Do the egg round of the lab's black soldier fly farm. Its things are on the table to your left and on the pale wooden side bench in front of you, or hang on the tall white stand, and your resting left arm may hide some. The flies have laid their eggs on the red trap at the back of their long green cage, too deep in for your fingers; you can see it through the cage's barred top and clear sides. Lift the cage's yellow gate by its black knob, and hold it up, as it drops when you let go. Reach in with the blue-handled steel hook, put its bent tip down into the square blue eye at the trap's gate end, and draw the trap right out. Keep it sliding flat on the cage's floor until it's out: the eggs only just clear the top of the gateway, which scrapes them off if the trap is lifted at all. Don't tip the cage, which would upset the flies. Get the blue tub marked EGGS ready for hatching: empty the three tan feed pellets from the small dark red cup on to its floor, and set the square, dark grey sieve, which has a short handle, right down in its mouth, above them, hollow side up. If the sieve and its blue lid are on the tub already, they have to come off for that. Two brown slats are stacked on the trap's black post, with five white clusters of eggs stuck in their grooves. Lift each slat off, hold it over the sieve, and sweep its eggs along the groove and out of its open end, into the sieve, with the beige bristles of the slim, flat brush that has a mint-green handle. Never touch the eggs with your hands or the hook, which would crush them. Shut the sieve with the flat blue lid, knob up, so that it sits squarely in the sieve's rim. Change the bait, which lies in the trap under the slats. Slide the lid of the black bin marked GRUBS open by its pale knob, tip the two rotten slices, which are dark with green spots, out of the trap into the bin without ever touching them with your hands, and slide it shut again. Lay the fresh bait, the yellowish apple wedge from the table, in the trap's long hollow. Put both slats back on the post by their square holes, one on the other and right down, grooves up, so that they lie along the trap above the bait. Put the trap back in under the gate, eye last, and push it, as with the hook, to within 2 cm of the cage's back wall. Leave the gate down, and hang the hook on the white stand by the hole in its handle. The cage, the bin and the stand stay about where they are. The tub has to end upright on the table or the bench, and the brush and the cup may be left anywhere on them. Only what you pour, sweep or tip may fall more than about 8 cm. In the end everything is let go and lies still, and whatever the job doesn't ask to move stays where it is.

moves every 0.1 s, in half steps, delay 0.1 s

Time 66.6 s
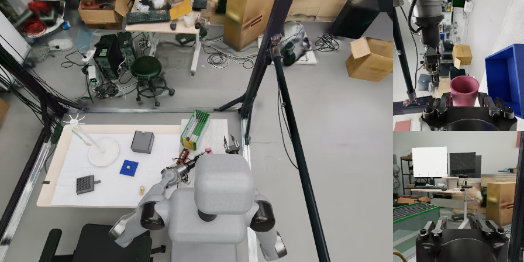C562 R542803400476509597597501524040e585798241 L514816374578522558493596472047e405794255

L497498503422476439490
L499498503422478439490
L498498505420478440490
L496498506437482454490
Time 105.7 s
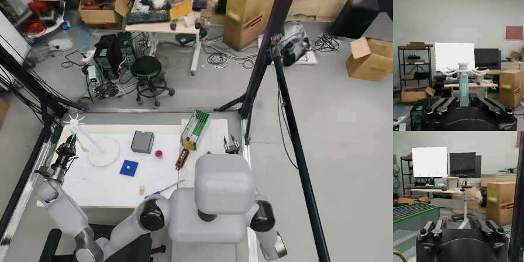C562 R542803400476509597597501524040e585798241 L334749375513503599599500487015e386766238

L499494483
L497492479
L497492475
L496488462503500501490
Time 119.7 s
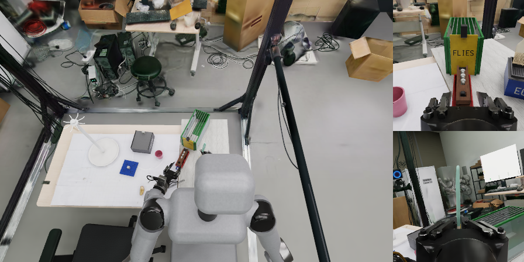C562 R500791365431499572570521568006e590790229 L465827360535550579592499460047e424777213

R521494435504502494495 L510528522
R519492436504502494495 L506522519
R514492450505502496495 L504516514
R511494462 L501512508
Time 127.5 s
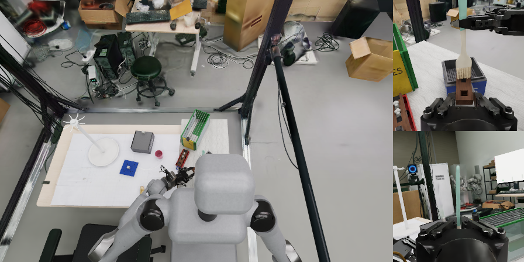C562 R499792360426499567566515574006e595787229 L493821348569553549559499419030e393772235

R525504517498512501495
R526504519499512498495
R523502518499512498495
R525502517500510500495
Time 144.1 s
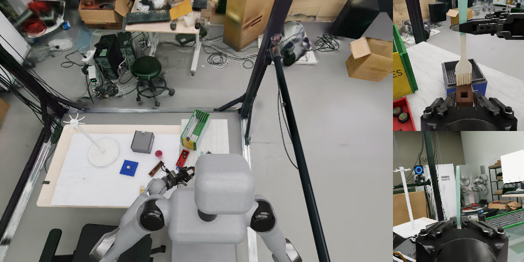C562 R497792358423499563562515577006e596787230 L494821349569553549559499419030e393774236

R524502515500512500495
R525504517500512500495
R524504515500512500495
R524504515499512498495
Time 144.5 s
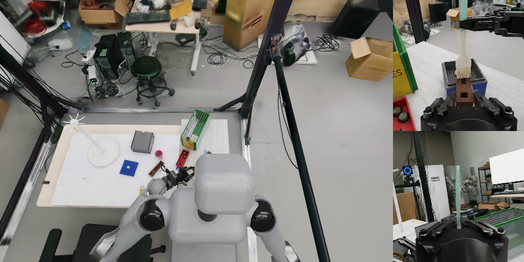C562 R501792361428498569568515571006e594787228 L494821349569553549559499419030e393774236

R524504515497510499495
R525504517499510498495
R526504519500512500495
R527504516500512500495
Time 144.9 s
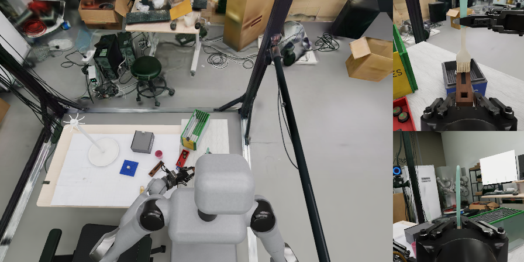C562 R506793365433499575574515566006e592787226 L494821349569553549559499419030e393774236

R526506514499510498495
R527506516499510498495
R525504517497512499495
R524504515498512501495
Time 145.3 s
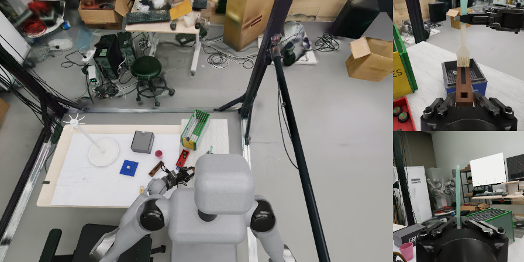C562 R511793368439499579578515560006e590787225 L494821349569553549559499419030e393774236

R521504512500508500495
R516504510499506498495
R510492507
R506480504
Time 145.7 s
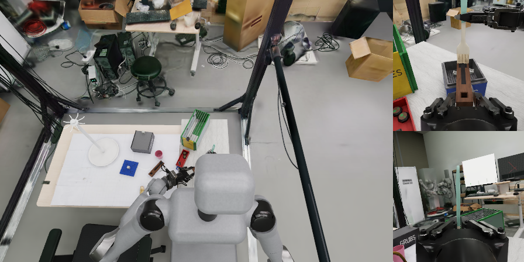C562 R513793370443500582581516556006e589787224 L494821349569553549559499419030e393774236

R505470502
R505470502
R503482501
R503492501
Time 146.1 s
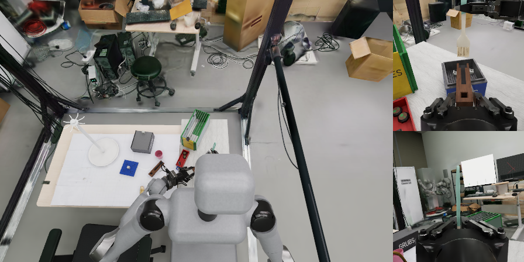C562 R514789370443500582581516556006e589787224 L494821349569553549559499419030e393774236

hold
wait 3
R501478502498502501495 L490498492
R500456504495504502495 L479496483
R499474513484506509495 L462494475
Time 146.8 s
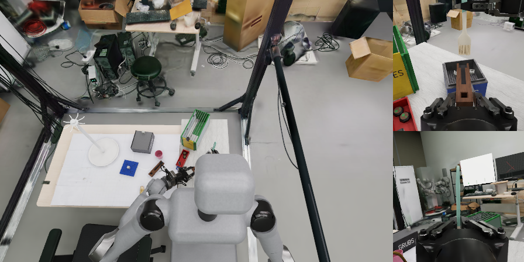C562 R514786371444503583582517555006e588788225 L492820348569553550559499419030e393771234

R500506524473510514495 L451490474500498500490
R502528528469512514495 L446490496500490500490
R498524525469510514495 L448492515498484501490
R499526527467510515495e478532539 L448488535500480500490
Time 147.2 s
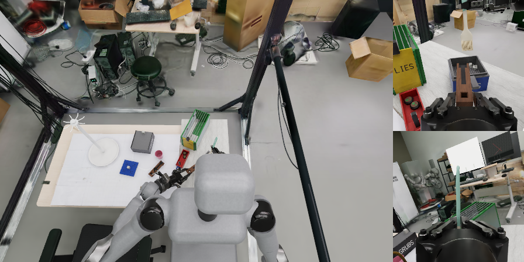C562 R515790375449516585583536542006e581793228 L482818347566553554563499423030e392764228

R498524529467512515495e484534547 L448486541502478499490
R497526528468510512495 L450488545502476499490
R497526528469510514495 L449492543502476499490
R501526530469512514495e479532560 L454498543501478497490e512514497
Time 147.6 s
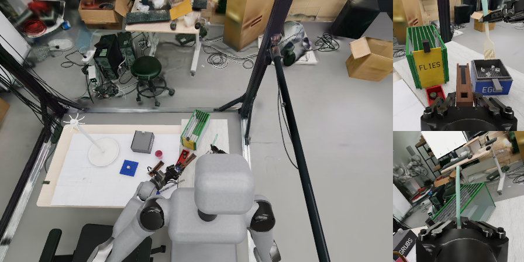C562 R515796381454532583581553525006e576800238 L472815355557551564575500434030e395765225

R501530530469514514495e532526580 L453506541501478497490e510514502
R499532527468510512495 L454520538500478500490
R497532528466510513495 L457526537500476500490
R501530530468510512495e500520583 L461534535499478498490
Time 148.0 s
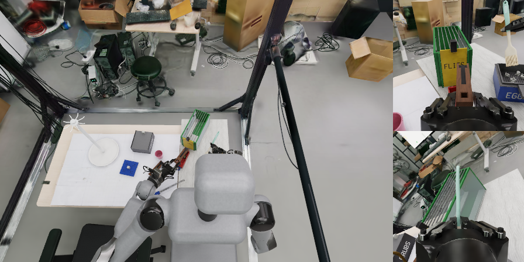C562 R515803386457548577576565502006e575805252 L463817364546550573584500446030e399769224

R499530531468510512495e490518579 L462540533501478497490
R501534530468512512495 L461550531501478497490
R501532532467512515495 L467556528499478498490e527532506
R501534530467512515495e494506579 L467558528499478498490e528534509
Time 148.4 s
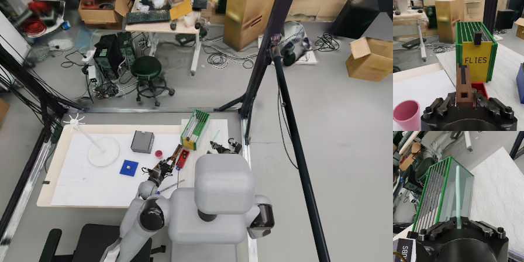C562 R514809391457561566569570480006e572808268 L456825371535549580592500460030e405776225

R503532531466514513495e520498583 L469556529499478498490
R504538529467512510495 L478564519499484498490
R500536529468510512495 L488566512500490500490
R501542526472510511495e525488559 L494558501
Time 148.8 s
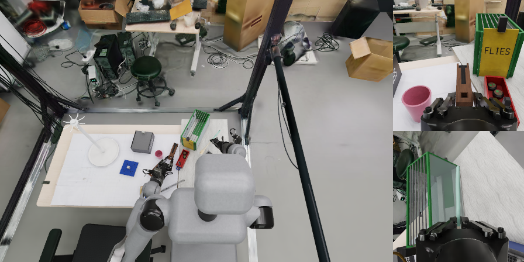C562 R515816396456571554560569458006e572808281 L451836375526548584596500471030e410782226

R502544523476508511495e546484549 L499540498
R505556515483506506495 L499520498499500498519
R500560511488504503495 L501510497499500498519
R499566503492502501495e544488500 L502504499500500500516
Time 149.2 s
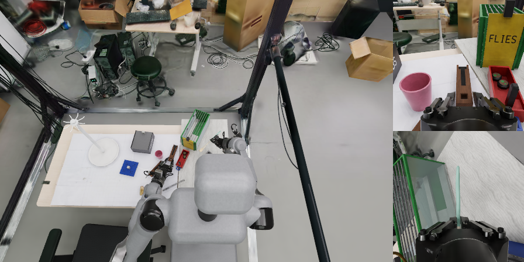C562 R515825400454575548554566447006e577806288 L451840375525548584596499472043e412783227

R499570498e559484495 L502504499498500501505
R505570498 L501504497
R498566496 L501504497
R500548496e529490496
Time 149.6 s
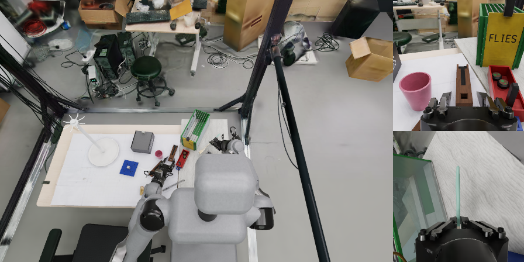C562 R515837401454575547553566447006e583805287 L451841375525548584596499472047e412783227

R502530495e534488502
R503510501499500498515 L499478492
R498504501500500500515 L497458488
R500500500500500500513 L495448489
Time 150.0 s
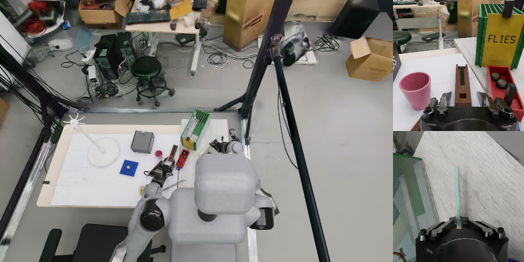C562 R515841400454576546553565446016e586804287 L451837374525549584596499472047e411782226

L495468494
Re513494505 L496474495
Re515494504 L498476496
L499474498
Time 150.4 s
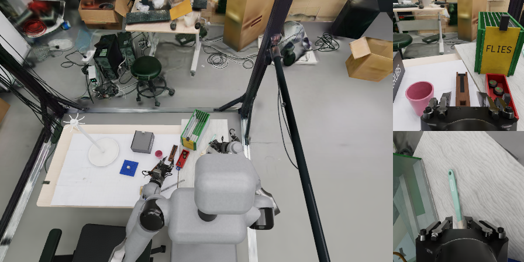C562 R515841400454576546554565446020e587803287 L451831373525549584596499472048e410780224

L498478496
L497482497
L497486499
L497486499
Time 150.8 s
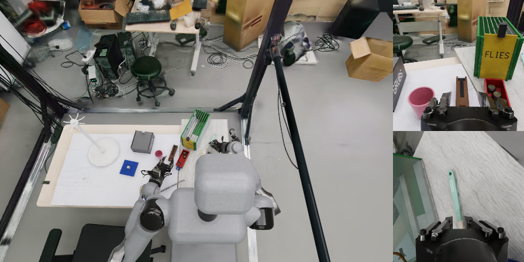C562 R515841400454576546554565446020e588803287 L450828372525548584596499472048e410779223

L497486499
L497486499
L499492498
L499496498
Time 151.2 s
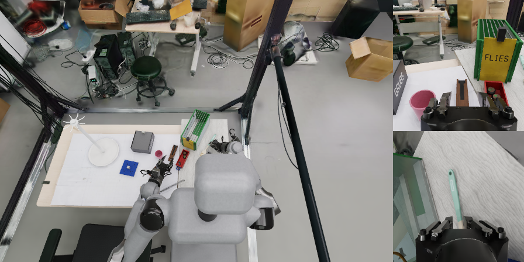C562 R515841400454576546554565446020e588803287 L450825372525548584596499472048e410778222

hold
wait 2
L493500503e500500500
L475502507501500502500e504502500
L449504512503500503500e510506498
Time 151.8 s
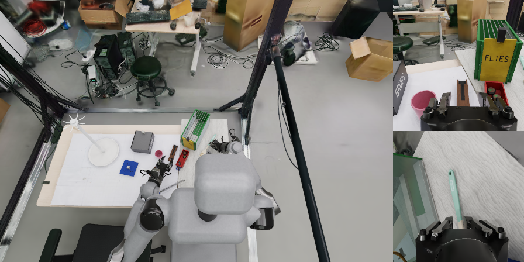C562 R515841400454576546554565446020e588803287 L449825372526549584596499471048e410778222

L420504517504500505500e518512496
L394506513502498505500e525516497
L372506508501496506500e528518498
L355506495501496506500e530520499
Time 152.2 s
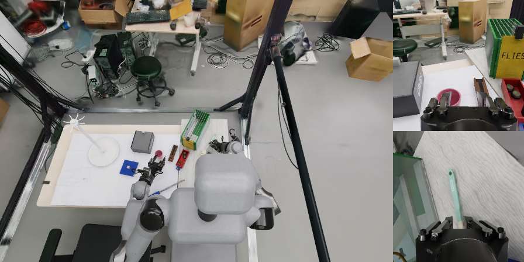C562 R515841400454576546554565446020e588803287 L431826374525548584595502470048e414780221

L346502480500494504500e532520499
L342504462497492503500e534520498
L348502446496490502500e535520500
L358500433496490500500e533518500
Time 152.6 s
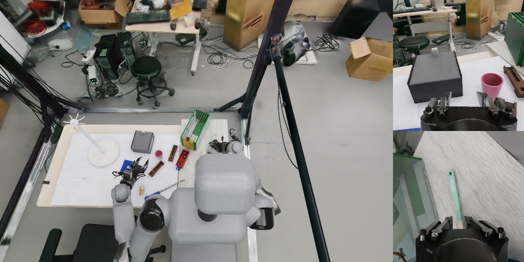C562 R515841400454576546554565446020e588803287 L403826367523550584596504472048e420784221

L373498423497490497500e531516501
L391496424497490497500e527514501
L415498429496492495500e523512503
L440498444498494496500e517510503
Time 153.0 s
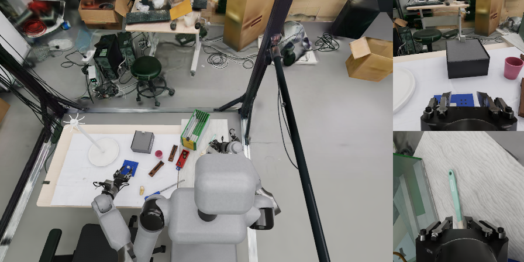C562 R515841400454576546554565446020e588803287 L385826354520552583597501476048e425786221

L462500465e512506501
L484502485e506502499
L497502497
hold
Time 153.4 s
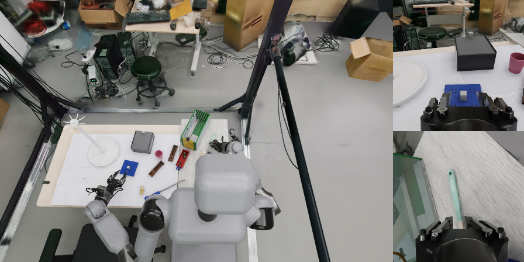C562 R515841400454576546554565446020e588803287 L378825348519552583598500478048e427787221

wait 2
R503488497 L502510505
R507478492 L504520514
R515458489 L508536527
R522446486503502501500 L510546537
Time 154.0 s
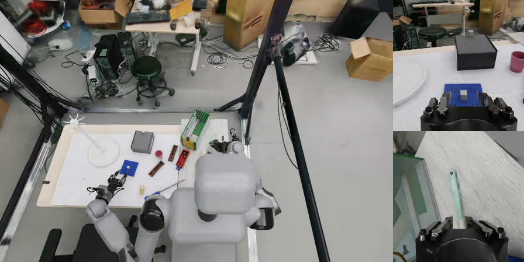C562 R516837399454576546554565446020e590802286 L379829350519552584598500478048e427788223

R532438492510510507500 L513546538499498498500e489510518
R539440498516516510500 L512544536e487506515
R543442503518520511525 L510534526
R545442506519522513525 L507526521
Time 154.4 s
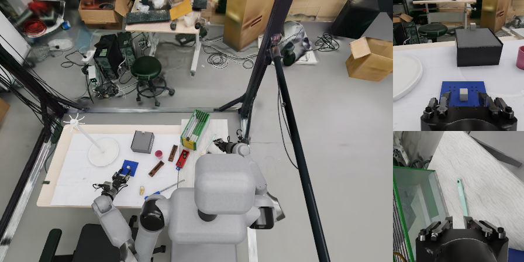C562 R524825399455568557544573447027e593802279 L381838357518552584598499479048e426791226

R528464503513514509518 L501512513
R530466504512514508505 L501508508
R539452509518520511500 L499508507
R528464505512514508500 L501506506e486492498
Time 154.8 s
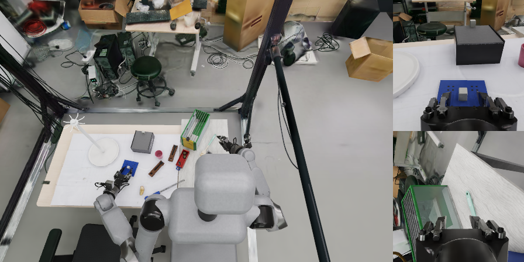C562 R531815401458557571531582452044e593802270 L381840359518552584598499479048e425791227

R527466501510514508500 L500502504500500500460e484490494
R539450509517520512500 L500502500500502500460
R528466503513514509500 L500502500500500500470
R517480499507510506500 L499500498500500500489
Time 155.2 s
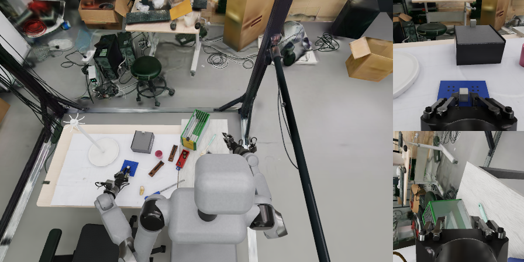C562 R537808402462548579521588457044e591802263 L381840360518551584598499479016e424791227

R519478503507510506500 L500500500500500500492
R512484501506506504500 L502500499500500500492
R504496500 L502500499500500500492
hold
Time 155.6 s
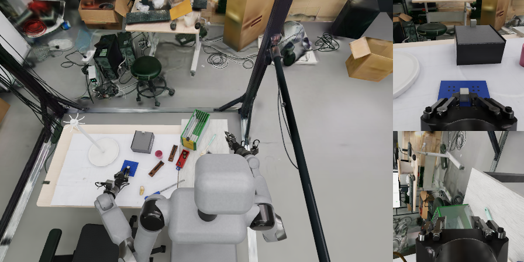C562 R539805402465544582517590459044e590802260 L381840359518551584598499479016e424790227

hold
L500484500
L500468500
L498440501e484482485
L499424503e480478485
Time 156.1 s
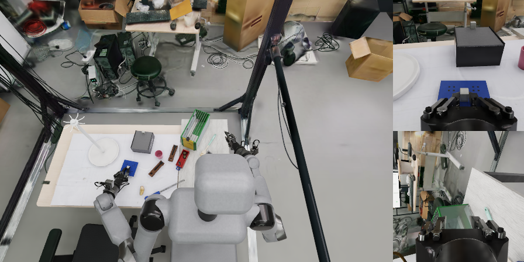C562 R539805402465544582517590459044e590802260 L382835359519552584598498479016e423789226

L497430503
L499436503
L498440501
L499442503
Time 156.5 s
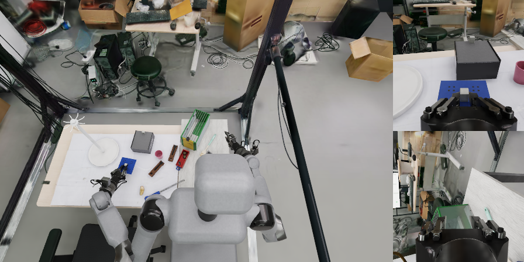C562 R539805402465544583517590459044e590802260 L381823359518552584598498479016e421786224

L499452503
L499468503
L498474501
L500476500e483484492
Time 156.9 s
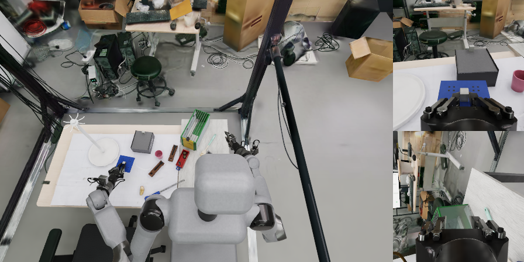C562 R539805402465544583517590459044e590802260 L381817359518552584598499479016e419785223

L499476503e482482490
L498482501
L498484501
L498482501
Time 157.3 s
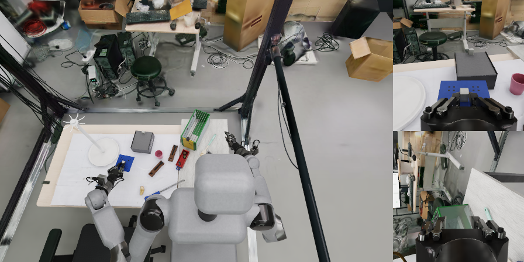C562 R539805402465544583517590459044e590802260 L381813359518552584598499479016e417782222

L499482503
L501482502e483482492
L501488502e485484491
L500496500
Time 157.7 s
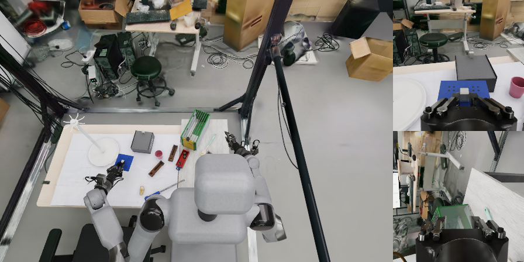C562 R539805402465544583517590459044e590802260 L381811359518552584598499479016e416781221

L501496502
L499496503
L499496503
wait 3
L508498507500502500490e495500502
L533498525500508500490e487500510
L570498547503516501490e476502520
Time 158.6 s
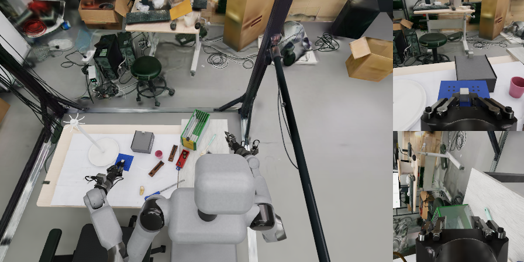C562 R539805402465544582517590459044e590802260 L383811361520552583597499477016e413780222

L607498566504524500490e467502528
L641498574506532499490e456500539
L669496573506536499490e449498547
L691496563504540500490e445494553
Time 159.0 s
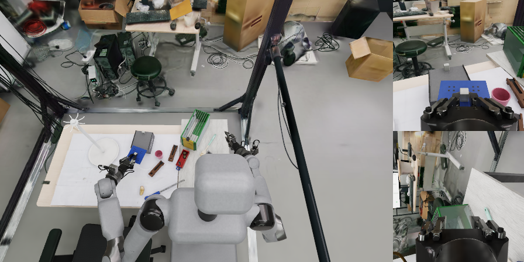C562 R539805402465544582517590459044e590802260 L408810375535549580591501459016e405780229

L707496545504542500490e440490558
L712498523504544500490e439484560
L711504495503544501490e440478562
L699506469501542502490e442474561
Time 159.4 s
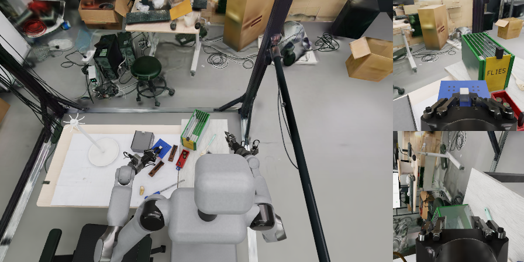C562 R539805402465544582517590459044e590802260 L448810381556547568576503435016e394777240

L685512447498540501490e446470560
L662516431496538500490e451466557
L637520420494532501490e456464553
L611520419495528502490e462464546
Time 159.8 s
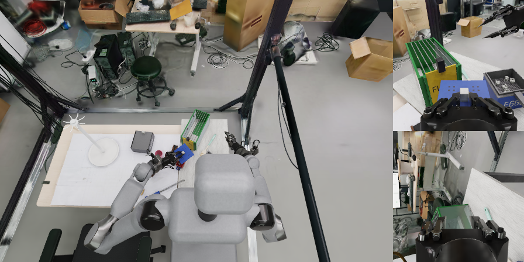C562 R539805402465544582517590459044e590802260 L480813369571549551558502418016e384770251

L588518418495524502490e469466538
L564516432494518501490e476472530
L545514444496514500490e482478523
L525508467498508501490e489486514
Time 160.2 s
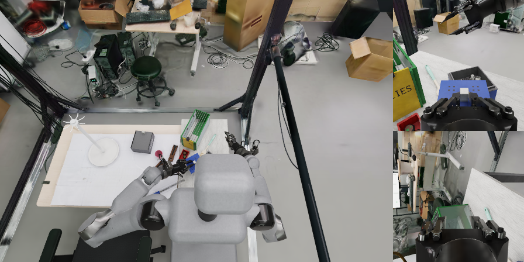C562 R539805402465544582517590459044e590802260 L493817356576551540546500411016e379765258

L511502486e496496506
L504500498
hold
hold
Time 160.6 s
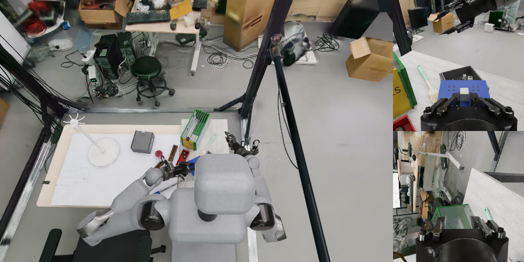C562 R539805402465544582517590459044e590802260 L495817354577551538545499411016e379765259

hold
L511502506500494500490
L521504512502488499490
L544500520505480498490
L556502527507474497490
L569498526508474494490
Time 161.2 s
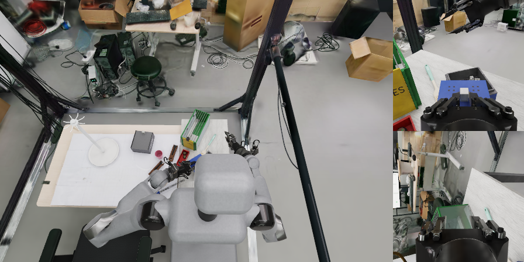C562 R539805402465544582517590459044e590802260 L501819359570550551557503418016e386775257

L567500527506474495490e573580497
L564500524506474495490e573572502
L556502521505478498490
L544506515504484498490
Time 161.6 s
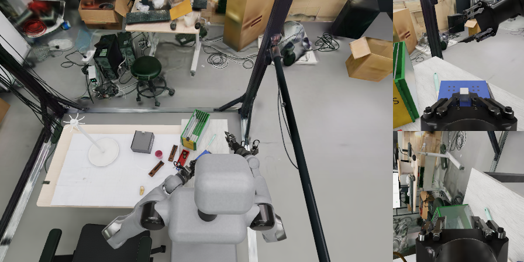C562 R539805402465544582517590459044e590802260 L512819365560546566572506431016e399788256

L526510510503492497490
L513520505501496497490
L504522498
L503518492e492496506
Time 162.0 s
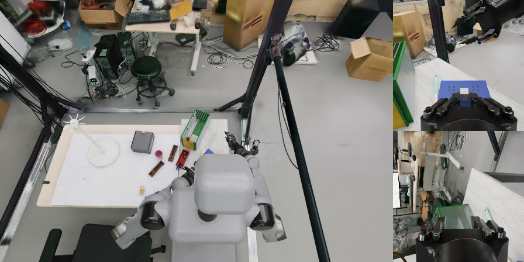C562 R539805402465544582517590459044e590802260 L516822366557544569575506434016e404793255

L502510486e486492508
L500506485
L502500486
L501504493491500500490
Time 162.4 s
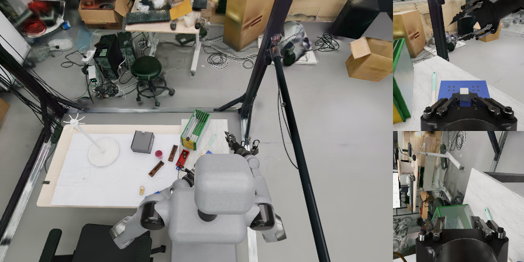C562 R539805402465544582517590459044e590802260 L516823364557544569575506434016e403792256

L502510499485500500490
L502504504489500500490e497504523
L500502504493500499490e492500526
L500504504493500499490
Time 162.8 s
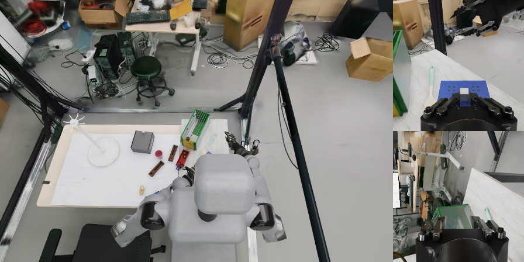C562 R539805402465544582517590459044e590802260 L516824364557550565575500434016e404793258

L500502504
hold
hold
hold
